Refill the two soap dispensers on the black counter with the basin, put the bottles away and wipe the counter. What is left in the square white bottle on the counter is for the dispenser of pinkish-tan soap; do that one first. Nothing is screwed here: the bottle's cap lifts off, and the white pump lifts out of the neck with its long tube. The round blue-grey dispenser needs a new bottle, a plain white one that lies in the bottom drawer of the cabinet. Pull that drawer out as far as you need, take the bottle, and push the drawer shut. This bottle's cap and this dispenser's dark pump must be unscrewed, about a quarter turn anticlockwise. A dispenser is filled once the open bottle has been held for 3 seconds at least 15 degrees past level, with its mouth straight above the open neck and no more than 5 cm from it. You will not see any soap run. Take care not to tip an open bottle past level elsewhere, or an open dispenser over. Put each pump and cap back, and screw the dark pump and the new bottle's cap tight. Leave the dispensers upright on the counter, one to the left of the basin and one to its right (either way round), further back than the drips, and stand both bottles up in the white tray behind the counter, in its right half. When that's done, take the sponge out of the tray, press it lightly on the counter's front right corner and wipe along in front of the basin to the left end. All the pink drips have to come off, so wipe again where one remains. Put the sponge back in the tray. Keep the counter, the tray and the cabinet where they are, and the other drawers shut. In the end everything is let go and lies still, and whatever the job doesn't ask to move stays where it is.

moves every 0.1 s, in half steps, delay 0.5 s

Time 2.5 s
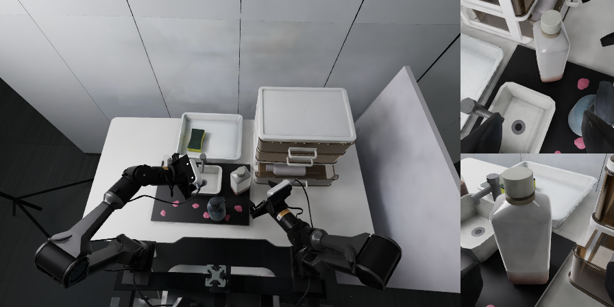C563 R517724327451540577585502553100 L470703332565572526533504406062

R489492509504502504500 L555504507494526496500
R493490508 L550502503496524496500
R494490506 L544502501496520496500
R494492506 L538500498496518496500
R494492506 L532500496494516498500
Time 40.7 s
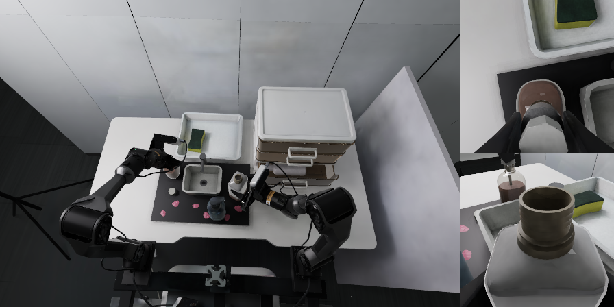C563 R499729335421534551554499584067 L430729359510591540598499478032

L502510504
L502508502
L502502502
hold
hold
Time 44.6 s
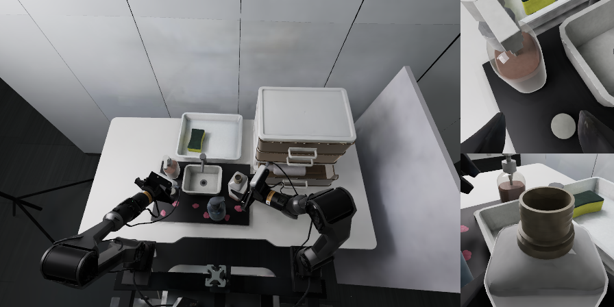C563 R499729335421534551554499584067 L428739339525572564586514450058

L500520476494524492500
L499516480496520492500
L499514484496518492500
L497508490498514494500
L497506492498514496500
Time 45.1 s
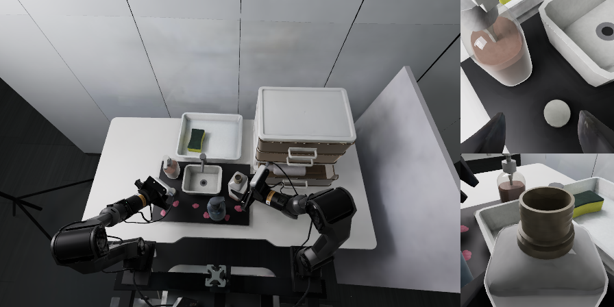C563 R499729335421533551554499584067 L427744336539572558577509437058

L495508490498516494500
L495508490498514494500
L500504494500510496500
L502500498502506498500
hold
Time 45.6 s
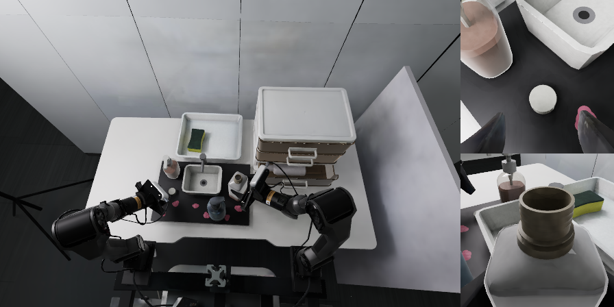C563 R499729335421534551554499584067 L426748332549572550569503428058

hold
hold
hold
hold
hold
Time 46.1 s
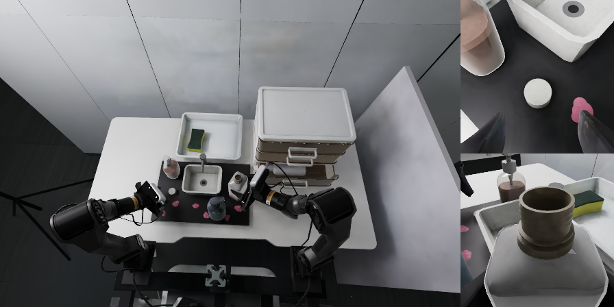C563 R499729335421533551554499584067 L426749330554571546564501423058

hold
L509512509
L517522517
L520528525
L516526525
L511524521
L507520516
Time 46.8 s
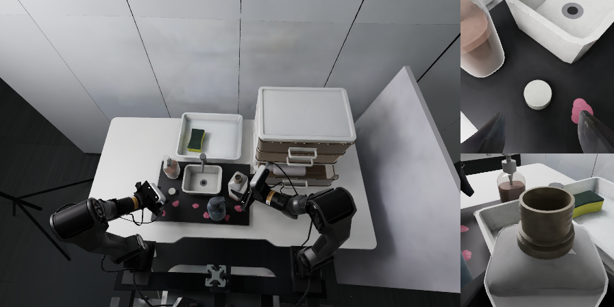C563 R499729335421533551554499584067 L426749331554571545564500423058

L505518514
L505516512
L507516510
L507516510
L507514510
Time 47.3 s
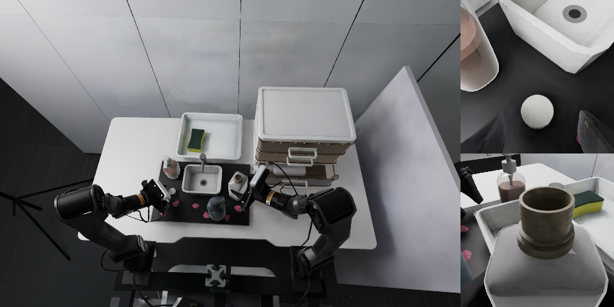C563 R499729335421533551554499584067 L430753334556570545563500422058

L504508508
L502504506
hold
hold
L500500502500498500491
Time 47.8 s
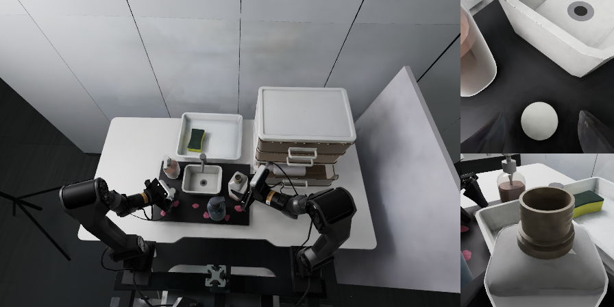C563 R499729335421533551554499584067 L432756336555571545563500423058

L500500502500498500491
L500500500500498500482
L502500500500500500482
L502500498500500500482
L502500498500500500482
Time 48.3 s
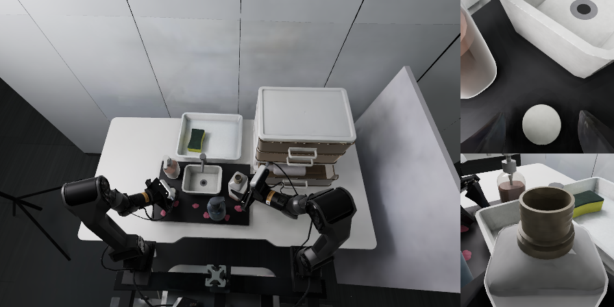C563 R499729335421533551554499584067 L432757337554571545563501423057

L500500498500500500482
L500500498500500500482
L500500498500500498491
L500500498500500498491
L500500498498500500491
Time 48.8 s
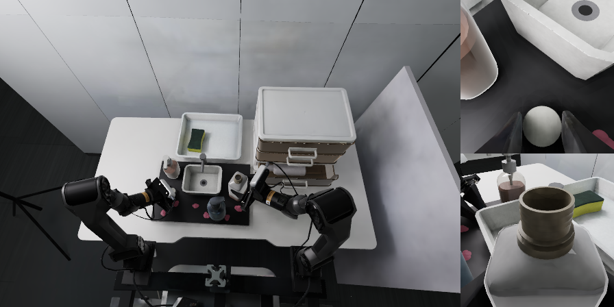C563 R499729335421533551554499584067 L432757337554571546564501423031

hold
hold
hold
L498480498
L498458498
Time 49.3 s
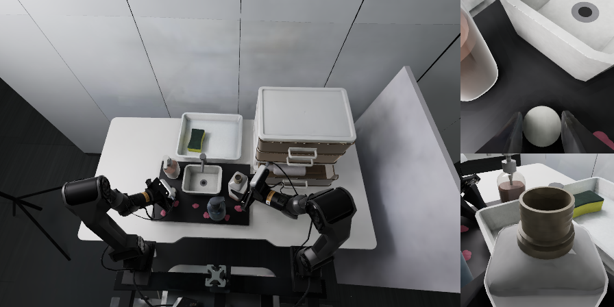C563 R499729335421533551554499584067 L432757337554570546564501423031

L502434498506498504490
L506418498512496507490
L528418498521496511490
L548424495523496513490
L562440494519498511490
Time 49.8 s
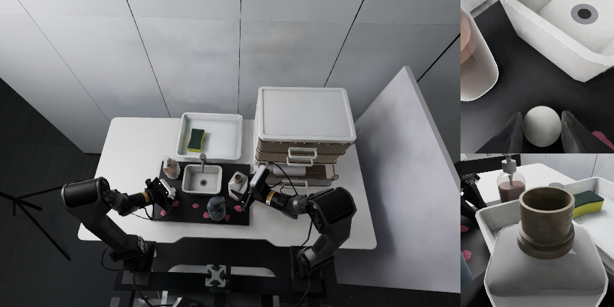C563 R499729335421533551554499584067 L432755337554570546564500423031

L562450498515496509490
L564456502510498507490
L569452508508498507490
L551460511506498504490
L563450506504502506490
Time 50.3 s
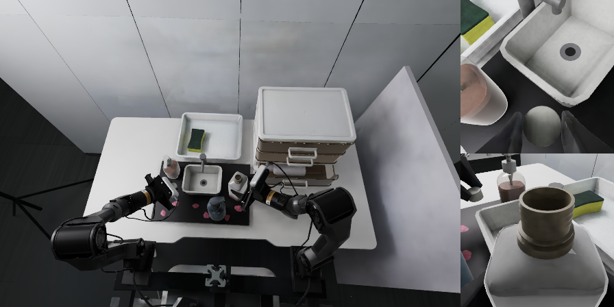C563 R499729335421533551554499584067 L438739336551567554562515423031

L582440501503506510490
L586432505501506512490
L570442502495506508490
L576446493487512513490
L591444484481520515490
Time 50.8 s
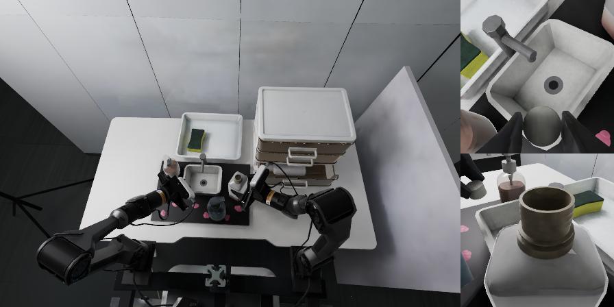C563 R499729335421533551554499584067 L452732336548567557559523423031

L605432483477524515490
L605432485475528514490
L603436483471530514490
L595454482471532514490
L585468483473532512490
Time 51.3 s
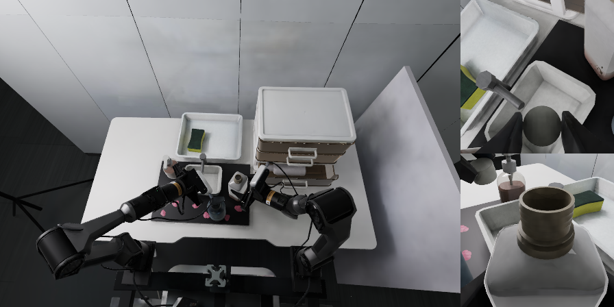C563 R499729335421533551554499584067 L468719337546571553552527419031

L567482484477528510490
L555494484480524507490
L547500487482520505490
L540504491484518503490
L534504492486514503490
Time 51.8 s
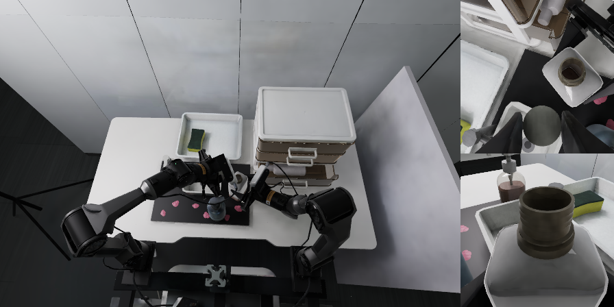C563 R499729335421533551554499584067 L488706336547582533534518408031

L528500492490512503490
L522500495492510501490
L520502495492508501490
L522504495492508501490
L520504495492508501490
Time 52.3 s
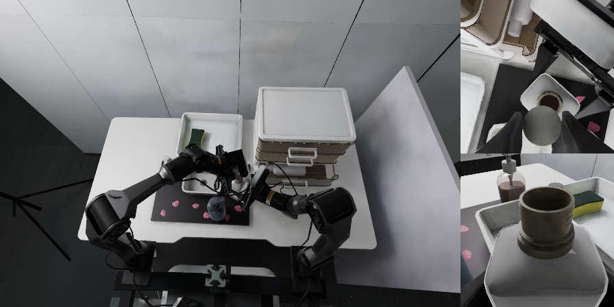C563 R499729335421533551554499584067 L499706335546587516519508402031

L518502495492508501490
L512500495494506500490
L508496496
L506496496
L506494496
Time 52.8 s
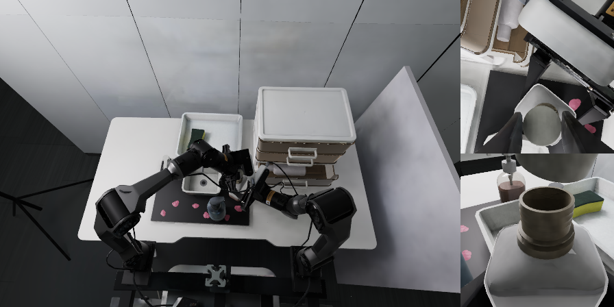C563 R499729335421533551554499584067 L502708335545589509514504401031

L506494496
L504494496
L504496496
L502498496
hold
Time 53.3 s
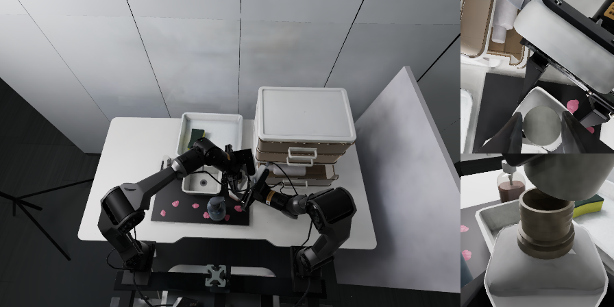C563 R499729335421533551554499584067 L504709335544590507511502401031

hold
hold
L500506500
L498510500
L498516500
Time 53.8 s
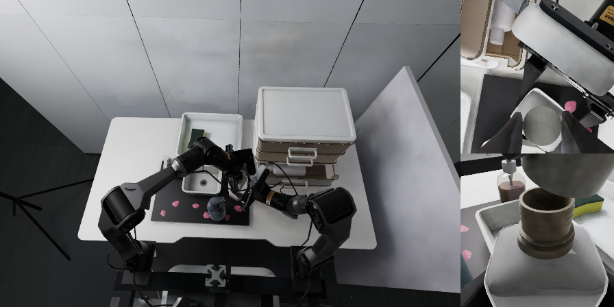C563 R499729335421534551554499584067 L504708334545589506511501401031

L496522500
L498524502
L498524502500498500490
L494518502
L488514503
L482514501
L478516499500500504490
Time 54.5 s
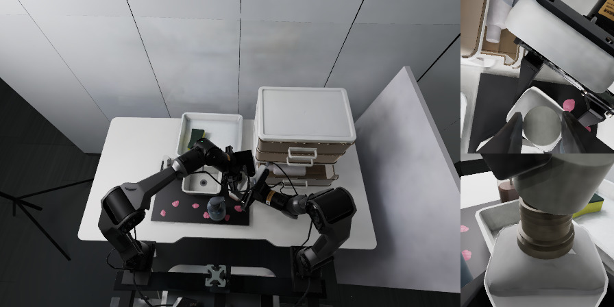C563 R499729335421533551554499584067 L504710333544590504510500401031

L478516497500500498490
L482516497499498490490
L482516497501498480490
L484518499502500472490
L484518497502500472490
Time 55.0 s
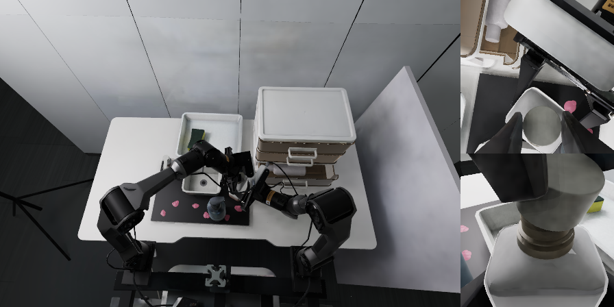C563 R499729335421533551554499584067 L503712334546589505510500401031

L484520497502500472490
L486520497501500480490
L486520497499500486490
L490526497498498494490
L492532499
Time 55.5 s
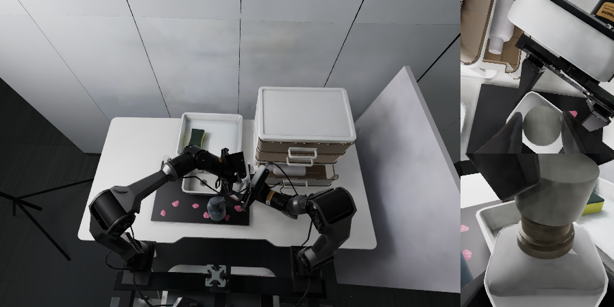C563 R499729335421533551553498584067 L503711333559581506510501400031

L494536498
L494540496
L492540497498500506490
L492540497496500506490
L490540495497500508490
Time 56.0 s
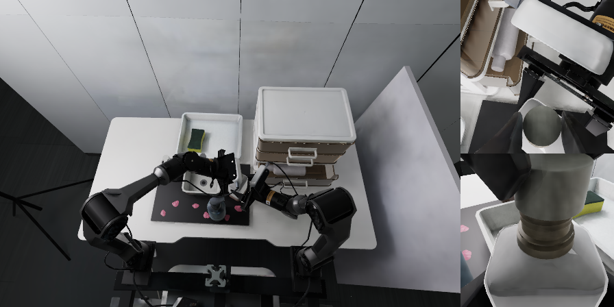C563 R499729335421533551554499584067 L503711334571570507509501400031

L490540495497500508490
L490540495497498508490
L490540495497498508490
L490540497497498508490
L490540495497500508490
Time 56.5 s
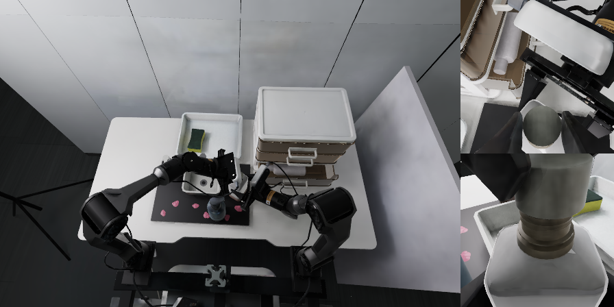C563 R499730335421534552555500584067 L503711334572569508510501401031

L492538497495500514490
L494534496495498520490
L496528496494498530490
L498524498494500536490
L498520498495500540490
L498516498494500538490
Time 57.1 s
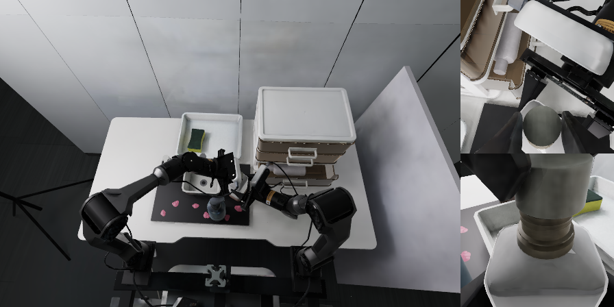C563 R499730335421534552555500584067 L503711334572569508510501401031

L498512498496498532490
L496510498496498526490
L492510497497500518490
L490510497499500512490
L486510495500500506490
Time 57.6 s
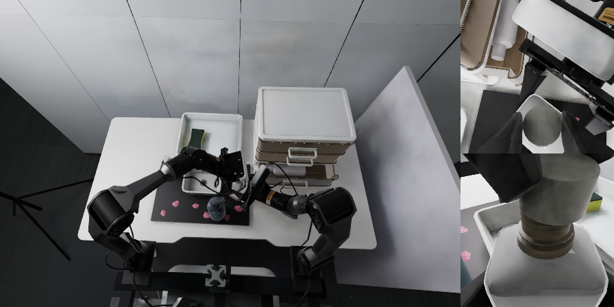C563 R499730335421534552555500584067 L503712335559580507510500401031

L486510495
L484510495
L482512495
L484510497
L486508497
